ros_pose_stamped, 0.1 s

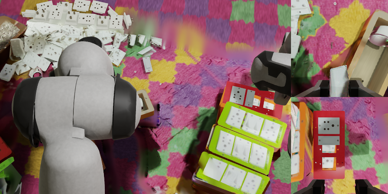R 624 -252 166, 0 0 -100, 99 -11 0, 39. L 537 291 87, 0 -1 -100, -60 -80 1, 24. Camera -14 59 1318, 41 6 -91, 15 -99 0
right_pose: {position: {x: 0.6240, y: -0.2516, z: 0.1665}, orientation: {x: 0.744, y: 0.668, z: 0.000, w: 0.002}}
right_gripper: {position: 0.0392}
left_pose: {position: {x: 0.5375, y: 0.2908, z: 0.0870}, orientation: {x: 0.949, y: -0.317, z: 0.001, w: 0.005}}
left_gripper: {position: 0.0241}

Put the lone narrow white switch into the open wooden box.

right_pose: {position: {x: 0.6238, y: -0.2515, z: 0.1665}, orientation: {x: 0.744, y: 0.668, z: -0.001, w: 0.001}}
right_gripper: {position: 0.0398}
left_pose: {position: {x: 0.5210, y: 0.2521, z: 0.0963}, orientation: {x: 0.878, y: -0.479, z: -0.002, w: 0.001}}
left_gripper: {position: 0.0173}
